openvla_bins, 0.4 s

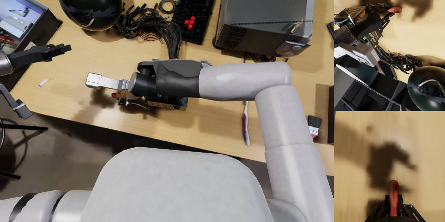R -179 -57 839, -43 7 90, 22 -96 17, 16. L -295 -178 613, 67 -42 61, -74 -33 59, 33. Camera 834, 0 -19 -98

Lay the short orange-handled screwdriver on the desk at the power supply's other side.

127 129 128 127 128 128 125 128 128 128 128 128 128 121
